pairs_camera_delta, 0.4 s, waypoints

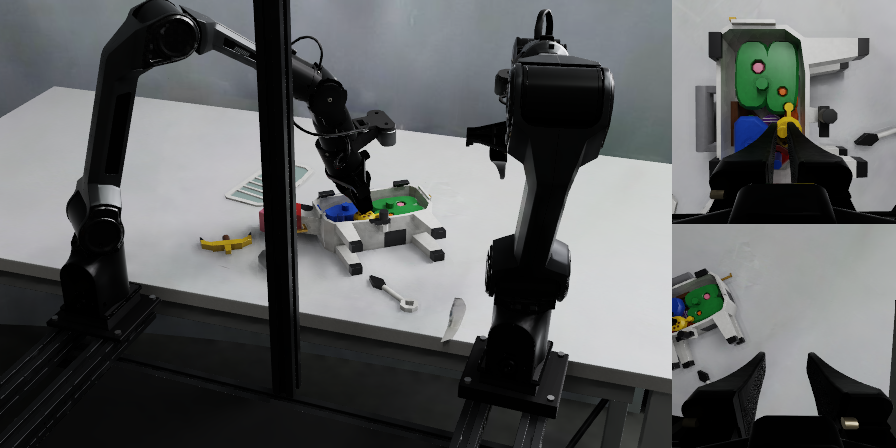R 269 -80 1285, 7 54 84, 99 7 -13, 44. L 44 -36 1432, 37 74 55, 29 47 -83, 10. Camera 740, 0 -87 -49

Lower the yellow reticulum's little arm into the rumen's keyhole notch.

R: position x=+0 y=+0 z=+0 grip=-1 | L: position x=+0 y=+10 z=+6 rotation rx=+0.2 ry=-0.2 rz=-0.5 grip=-10
